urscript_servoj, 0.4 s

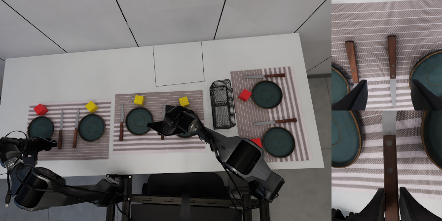R joints 52 123 -87 25 53 46, 224 85 81, -17 32 -93, -19 -94 -29, 15. L joints 61 106 -73 -7 57 -113, 204 607 116, 11 3 -99, 7 100 4, 49. Camera 146 -9 979, 20 8 -98, -5 -99 -9
servoj([0.9034, 2.1518, -1.5174, 0.4332, 0.9299, 0.8065]) # right
rq_move(216) # right
servoj([1.0565, 1.8428, -1.2661, -0.1211, 0.9913, -1.9694]) # left
rq_move(130) # left

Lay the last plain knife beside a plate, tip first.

servoj([0.9243, 2.1619, -1.5121, 0.3917, 0.9177, 0.8297]) # right
rq_move(231) # right
rq_move(128) # left
